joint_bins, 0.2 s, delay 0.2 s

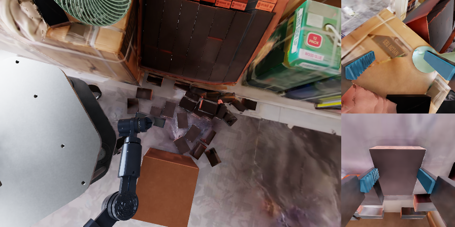R joints 134 -97 -3 43 48 -52 21, 398 -132 21, 13 11 -98, -69 73 -1, 61. L joints -78 50 73 -135 -86 38 -77, 463 394 562, 58 -2 -81, 0 -100 2, 92. Camera 439 -212 866, 7 5 -100, 86 -51 4

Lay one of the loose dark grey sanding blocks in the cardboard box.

132 136 133 152 122 113 137 58 128 128 128 128 128 128 128 253
